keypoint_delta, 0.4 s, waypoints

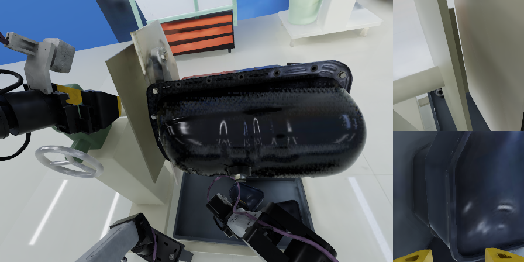R 11 823 219, 17 86 47, 56 -48 67, 29. L -235 189 265, 34 54 77, 91 1 -41, 94. Camera 1031, -16 76 63, 98 20 0

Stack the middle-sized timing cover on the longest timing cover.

R502563526501496507495499501 L500500500
